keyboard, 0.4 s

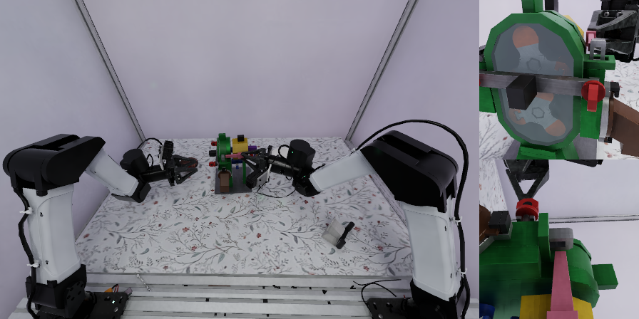R 8 411 474, -93 -3 36, 3 -100 -1, 17. L -177 452 472, 96 0 26, 26 0 -96, 45. Camera 598, -1 67 74, 100 2 0

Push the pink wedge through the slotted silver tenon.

R> d2 s1 x17
